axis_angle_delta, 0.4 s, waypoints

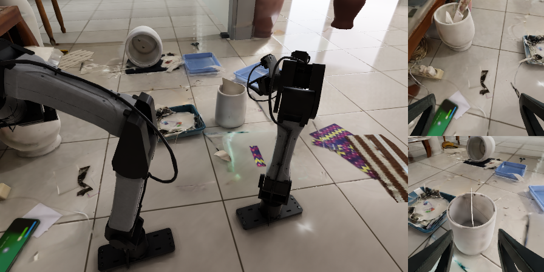R 413 -330 228, 86 38 -34, 42 -91 2, 54. L 190 377 356, 76 9 -65, 11 -99 -1, 98. Camera -404 137 684, 75 -24 -61, -30 -95 0

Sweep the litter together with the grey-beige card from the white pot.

right position: 4.9 2.9 -4.0; rotation: 0.59 -0.76 0.29 11.2; gripper: 5.4
left position: 0.0 0.1 0.0; rotation: 0.66 0.60 0.45 0.2
